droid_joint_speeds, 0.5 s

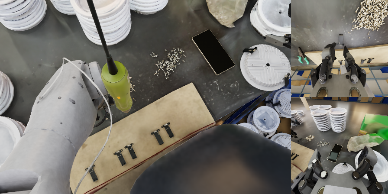R joints -90 -51 155 -121 0 -28 79, 354 -454 239, 90 36 -23, 37 -93 1, 121. L joints -60 -97 66 -92 -93 16 -47, 410 70 56, 0 0 -100, -14 -99 0, 21. Camera 193 31 791, 25 -14 -96, -48 -88 0

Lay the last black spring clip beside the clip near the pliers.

[0.00, 0.00, 0.00, 0.00, 0.00, 0.00, 0.00, 0.00, 0.07, 0.01, -0.04, 0.10, 0.10, 0.02, -0.06, 0.83]
